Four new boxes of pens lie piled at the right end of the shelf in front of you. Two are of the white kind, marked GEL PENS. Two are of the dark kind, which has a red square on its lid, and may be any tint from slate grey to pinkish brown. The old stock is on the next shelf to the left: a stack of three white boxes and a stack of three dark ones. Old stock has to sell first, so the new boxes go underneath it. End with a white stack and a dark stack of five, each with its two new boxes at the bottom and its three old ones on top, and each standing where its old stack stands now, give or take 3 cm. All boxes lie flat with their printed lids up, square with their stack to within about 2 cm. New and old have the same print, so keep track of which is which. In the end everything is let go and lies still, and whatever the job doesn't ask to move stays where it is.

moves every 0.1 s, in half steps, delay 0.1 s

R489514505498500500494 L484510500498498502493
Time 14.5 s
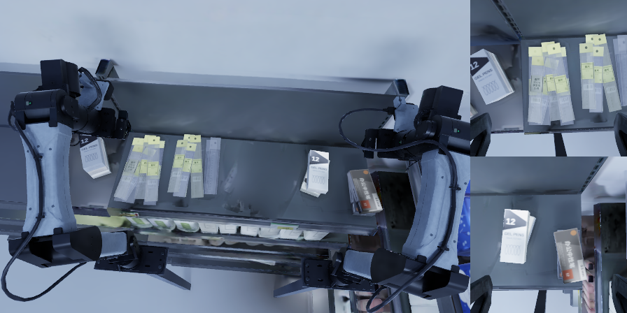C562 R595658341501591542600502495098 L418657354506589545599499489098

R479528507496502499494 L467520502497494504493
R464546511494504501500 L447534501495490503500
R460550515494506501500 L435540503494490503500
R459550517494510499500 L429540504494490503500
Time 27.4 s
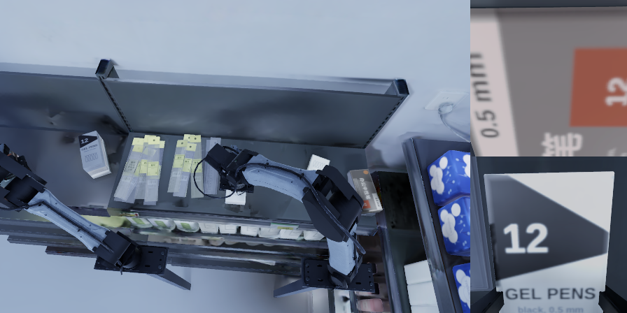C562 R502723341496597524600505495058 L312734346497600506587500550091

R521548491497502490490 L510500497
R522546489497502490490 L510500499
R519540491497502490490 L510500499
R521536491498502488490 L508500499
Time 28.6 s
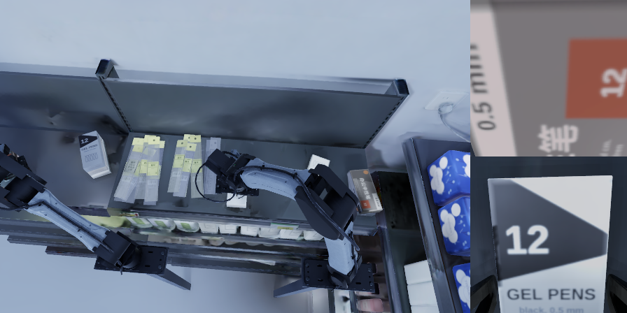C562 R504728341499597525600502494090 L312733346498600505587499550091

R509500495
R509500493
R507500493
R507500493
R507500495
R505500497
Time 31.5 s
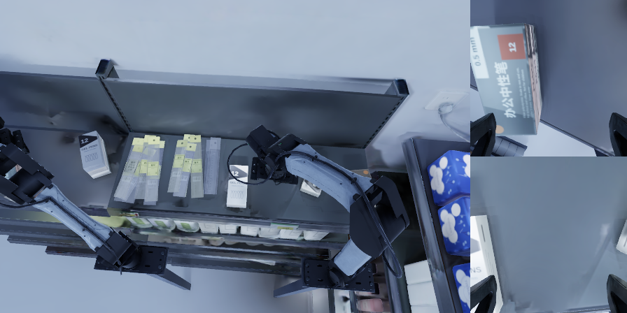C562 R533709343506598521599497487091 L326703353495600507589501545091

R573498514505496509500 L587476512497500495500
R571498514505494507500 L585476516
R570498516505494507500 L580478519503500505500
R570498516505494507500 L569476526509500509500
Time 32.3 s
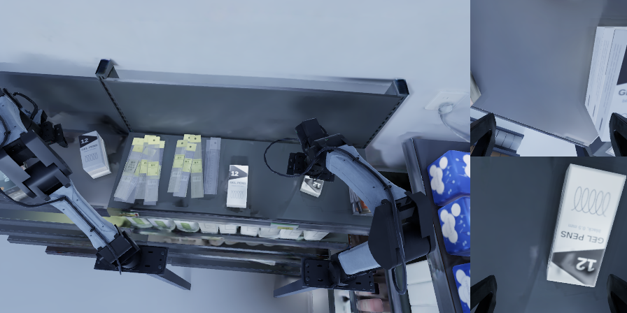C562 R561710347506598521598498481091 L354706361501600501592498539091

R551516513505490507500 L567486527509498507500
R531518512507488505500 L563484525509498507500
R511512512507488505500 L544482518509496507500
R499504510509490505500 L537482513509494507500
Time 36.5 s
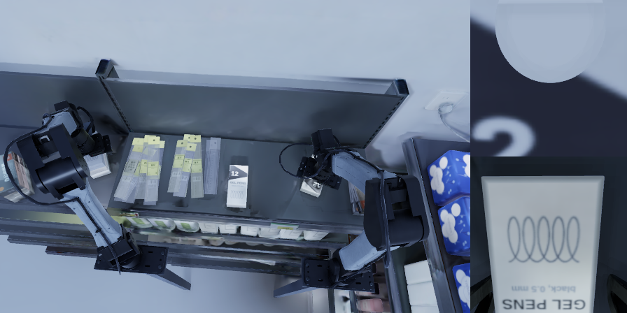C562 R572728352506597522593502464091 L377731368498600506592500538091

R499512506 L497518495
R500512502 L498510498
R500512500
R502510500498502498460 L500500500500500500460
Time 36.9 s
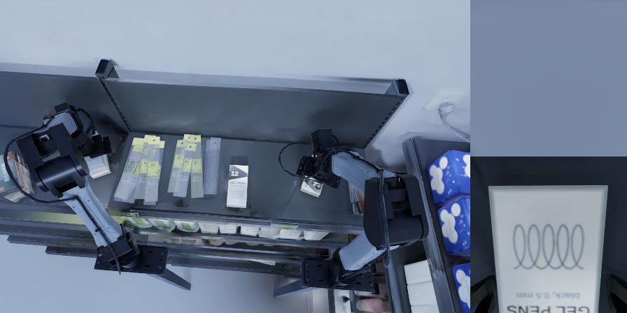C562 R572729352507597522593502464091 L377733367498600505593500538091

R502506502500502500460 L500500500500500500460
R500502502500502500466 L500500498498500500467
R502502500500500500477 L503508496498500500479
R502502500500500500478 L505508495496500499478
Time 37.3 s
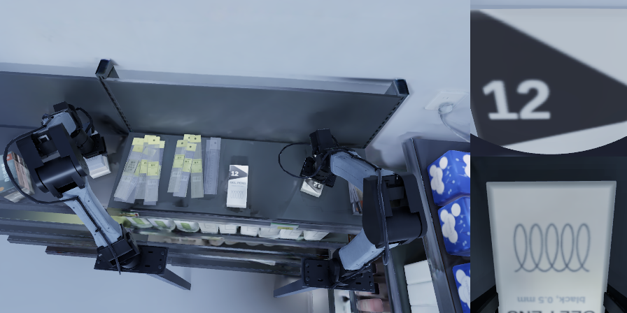C562 R572730352507597522593501463063 L376732368498600506593500538063

R500502500500500500478 L505508495496500499478
R500486500 L505492495
R500470500 L505478495
R500448500 L503454496
R499424504 L502432498
R499418506 L499420504
R499418508506500501490 L496414514506500503490
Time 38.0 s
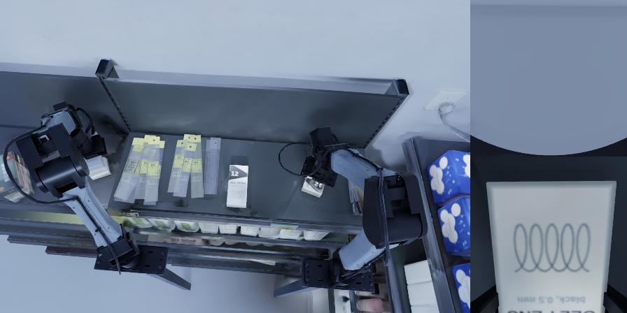C562 R572726352508598519593500463063 L377731366500600502593499538063

R500440502 L494424517509500505490
R500458498 L494434517511500506490
R500468498 L494442517511500506490
R500468502 L493442521513500506490
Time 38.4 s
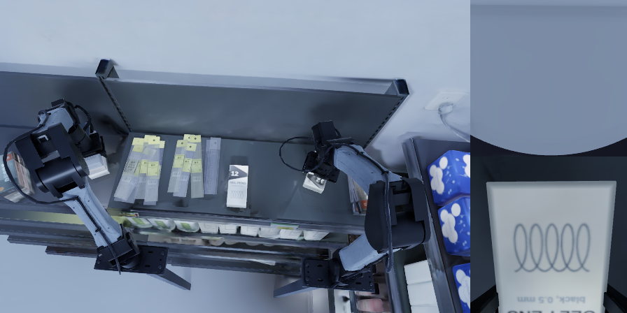C562 R572721352508598519593500463063 L377728365501600499593499538063

R499468506508500501490 L491442523515500508490
R499468508508500501490 L490440525515500508490
R499470510508500501490 L491444523515500508490
R499480508 L493452519513500506490
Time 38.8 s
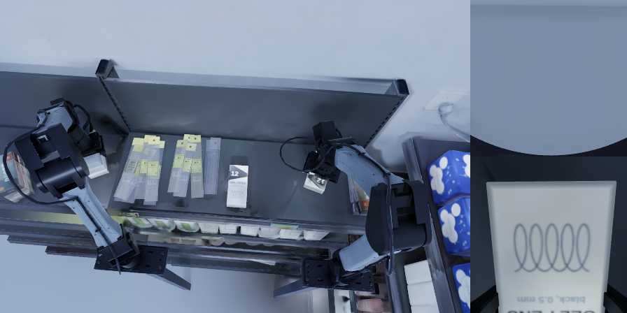C562 R572719352508598520593500463063 L377726366500600500593499538063

R499492504 L496470512510500503490
L499492504
L502508498
L502510498
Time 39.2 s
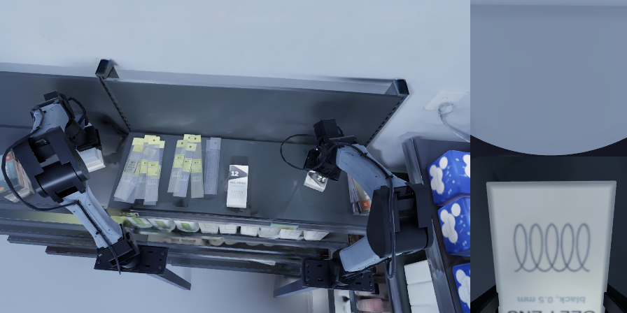C562 R572717352508597522593501463063 L376720368497600506593500538063

L502510500
L502510500
L502510498
L502510498
L502510498
L502510498
L502508498
L502508498
L502508498
L500508498
L500508498
L500506498
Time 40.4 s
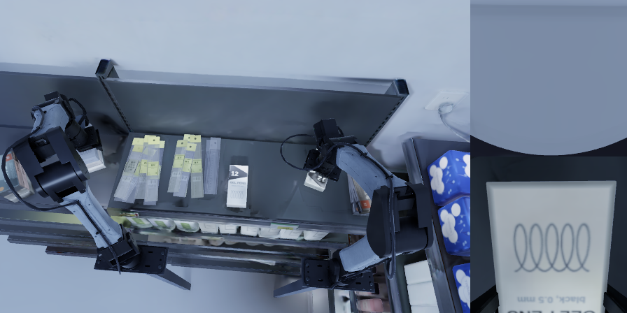C562 R572717352508597522593501463063 L376721367498600505593500538063

hold
hold
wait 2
R480498497500498500490 L489490494
R461496492 L477480491500498500490
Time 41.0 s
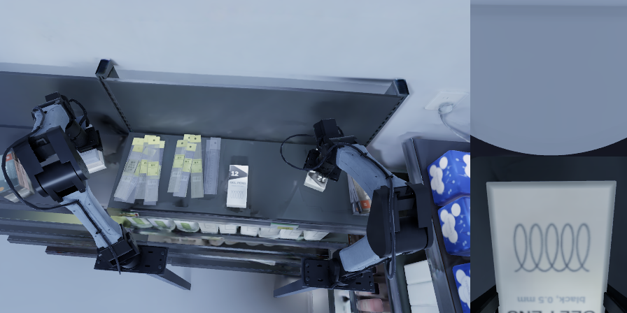C562 R571717352508597522593501463063 L376721367498600505593500538063

R435492489500494500490 L454480480500496500490
R423490485500492500490 L433480473500494502490
R422488483500494500490 L420484469502492502490
R424488483498494500490 L420492469500492502490
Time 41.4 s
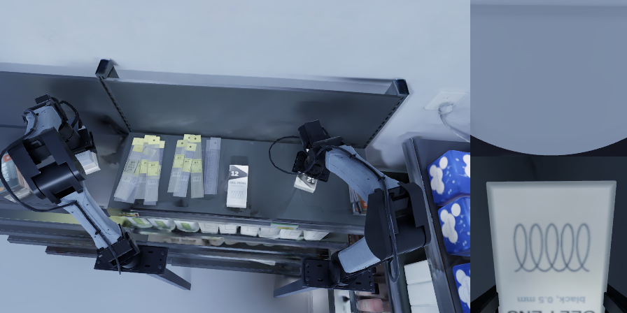C562 R559716351506597524595502470063 L369720363498600505591499541063

R426488482496494499490 L424496469500494502490
R426492482496494497490 L425498471500496502490
R426498478494494497490 L425498471502496502490
R427500476493492495490 L423498471502494502490
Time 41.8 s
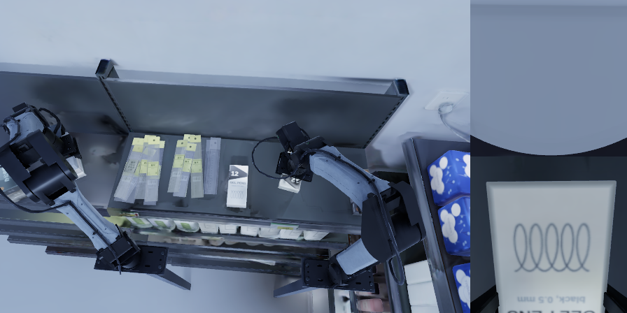C562 R546713349503597526597503476063 L359722358498600504589499545063

R428500478493492495490 L423504471502494502490
R428498480495492495490 L425510473
R428498480495492495490 L437524477502498502490
R430500478495492495490 L444534482
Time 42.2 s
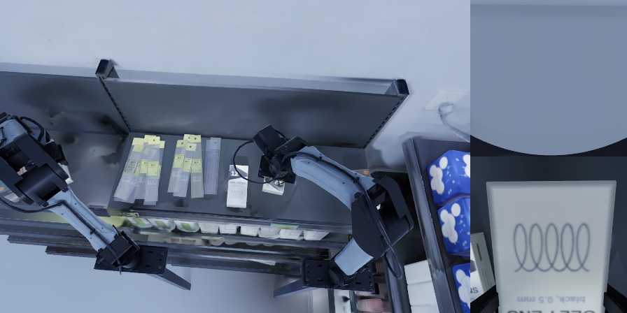C562 R532712347501597526598504483063 L348725352499600504587499549063

R430500478495492493490 L461540492
R430502478495492493490 L473540502
R430504480495492493490 L483534506503502505490
R430508480495494493490 L490530503
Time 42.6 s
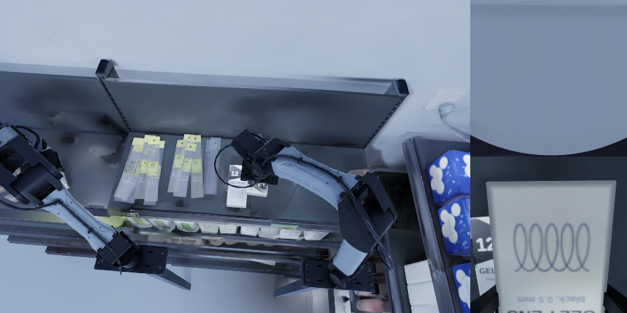C562 R518710344499597526599504490063 L343732350499600503587499550063

R436522481495496493490 L494520501
R446534480495498491490 L494520499
R470536486495500491490 L496520497
R487542492497502492490 L496518499
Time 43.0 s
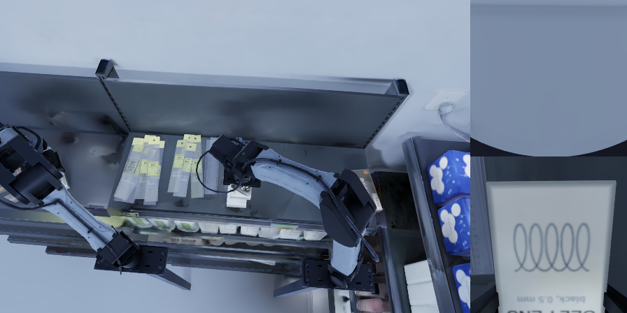C562 R506712341498597525600504495063 L342732351498600504587500549063

R500542500499502494490 L496518497
R502544500 L496518497
R504540499 L496518497
R509546495497500494490 L496518497
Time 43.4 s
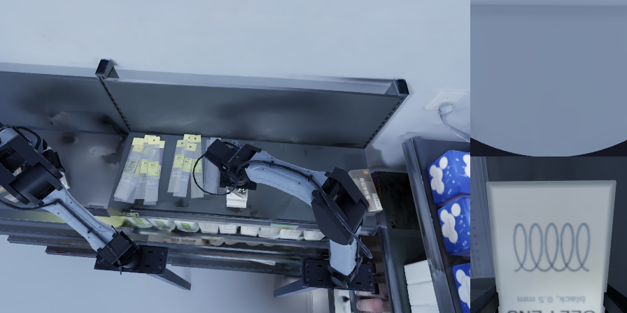C562 R504715341498597525600504494063 L342732351498600504587500549063

R509544493495500493490 L496518497
R511546493495500493490 L496518497
R511540493495500491490 L496518497
R511534493495500491490 L496512497500500500526
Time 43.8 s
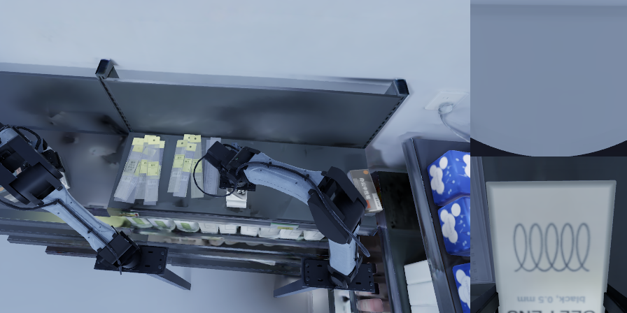C562 R503718341498597525600504494063 L342733351498600504587500549063

R511528493495500493490 L496508497500500500526
R511526493497500494490 L496506497500500500521
R511524493497500494490 L503504492
R513524492495500493490 L507504491497498495500
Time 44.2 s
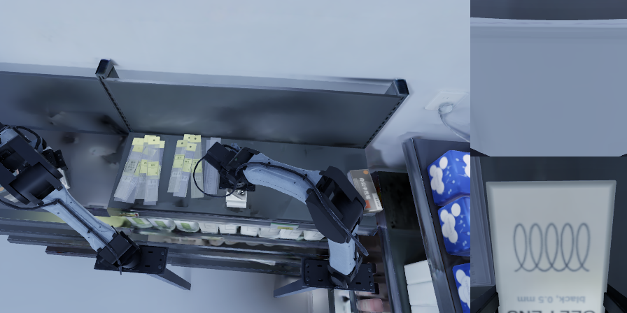C562 R503719341498597525600504494063 L341733352496600506587501549087

R513522492495500493490 L508504489495498495500
R509510493497500494530 L508504487495498493500
R507498495499500496530 L510504487495498493500
R506498497499500496524 L508504489497498495500
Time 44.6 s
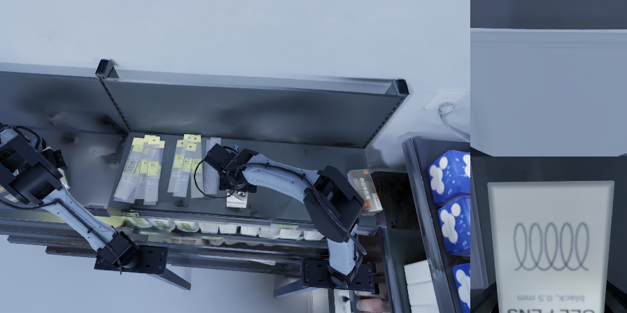C562 R504721341500597524600502494079 L341733352496600507587501549087

R505498497 L505502493
R503498496 L503500494
R503500494 L503500494
R503498494 L503500496
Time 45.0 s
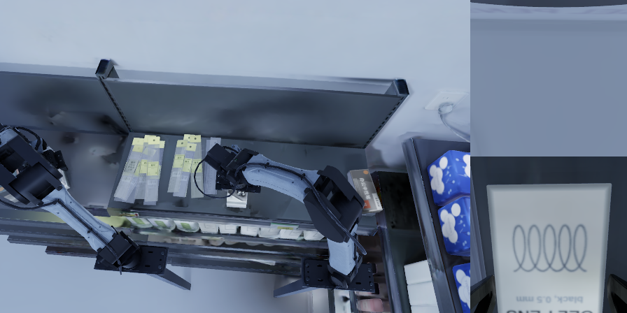C562 R504721341500597525600502494092 L341733351497600506587500549087

R503498496
hold
hold
hold
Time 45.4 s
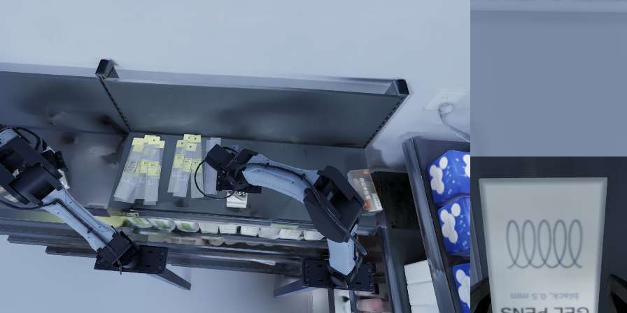C562 R505721340501597524600500494092 L341733351497600505587500549087

R496498501
hold
hold
hold
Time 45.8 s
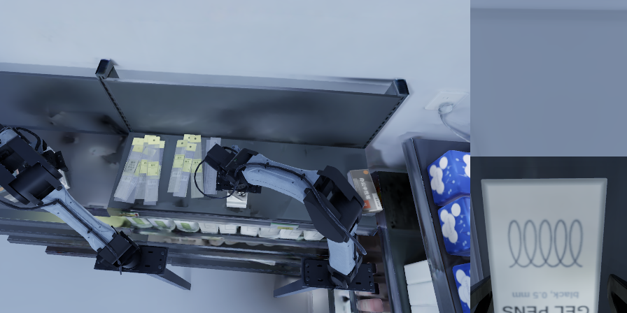C562 R505721340501597524600500494092 L342734351497600505587500549087

R498480502 L504478499500500500511
R498458502 L507458495500500500511
R500426502 L507420495500500500506
R504402499 L500380500
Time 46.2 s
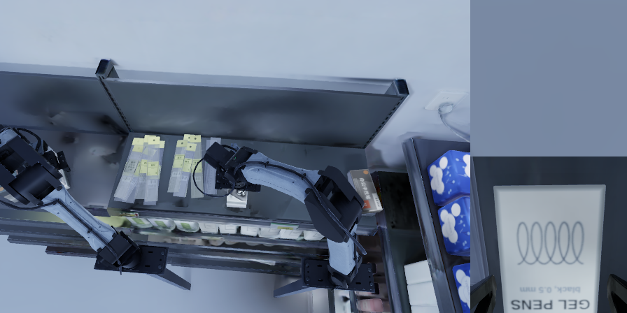C562 R504718341501597524600501494092 L343733350499600504587499549097

R521398493 L495346505503500505500
R538402489 L493332507505500507500
R569426483 L514352500503502505500
R587444484 L535380493
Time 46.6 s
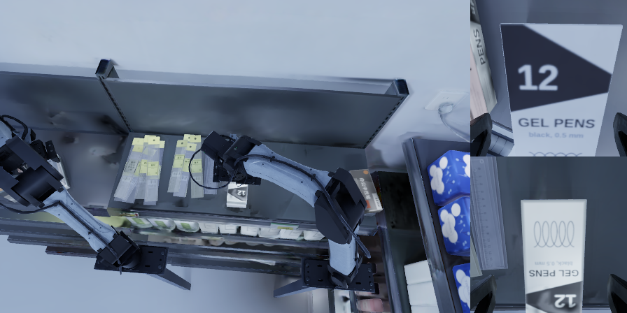C562 R505704341501597524600501494092 L341713352497600506587500549097

R601466488498496500500 L564416489498504498500
R607486489498494500500 L577436495
R599498487498490500500 L591452499502508502500
R588502490499488504500 L595464499503508505500
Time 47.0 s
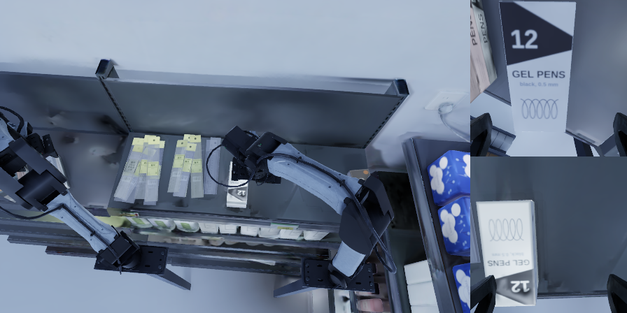C562 R519701340503597524600498493092 L349706350499600504587499549097

R580500493501488506500 L589474498503508505500
R577498495503488508500 L580478503507506507500
R577500497503486508500 L576480507507506509500
R577502495503486508500 L578480509509506509500
